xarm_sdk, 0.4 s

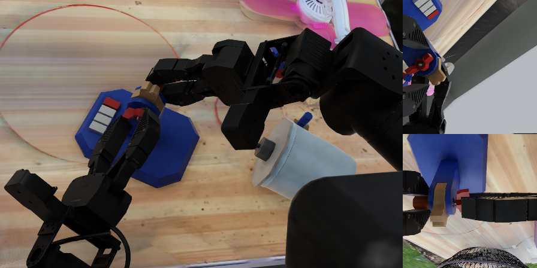R 513 28 113, 36 61 -71, 36 61 71, 21. L 448 67 115, 87 -49 0, -29 -53 80, 57. Camera 4 201 850, 48 -26 -84, -16 -96 21
right.set_servo_cartesian([513.4, 27.6, 112.9, 134.9, -0.4, 149.5])
right.set_gripper_position(164)
left.set_servo_cartesian([448.0, 66.5, 115.3, 90.3, -37.2, 60.2])
left.set_gripper_position(451)

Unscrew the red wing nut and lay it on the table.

right.set_servo_cartesian([513.3, 27.6, 112.9, 134.8, -0.4, 149.4])
right.set_gripper_position(77)
left.set_servo_cartesian([448.4, 66.8, 111.8, 91.2, -77.8, 58.8])
left.set_gripper_position(460)
